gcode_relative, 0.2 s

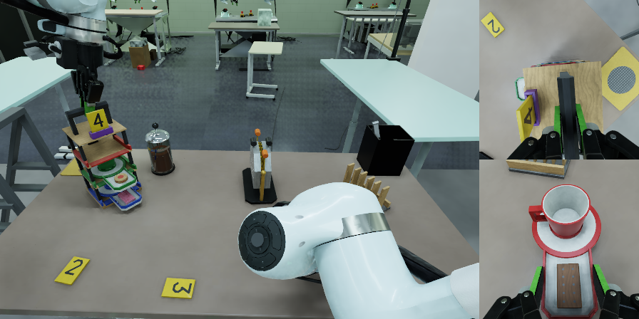R 283 -193 60, 50 -50 -71, -71 -70 0, 64. L 550 396 271, -18 18 -97, 69 73 1, 19. Camera -94 1 563, 83 1 -57, 1 -100 1

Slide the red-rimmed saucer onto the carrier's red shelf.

T1 G91 G1 X8.8 Y36.2 Z26.5 A0.0 B0.0 C8.0 S24.2
T2 G91 G1 X0.0 Y0.0 Z0.0 A0.0 B0.0 C0.0 S0.2
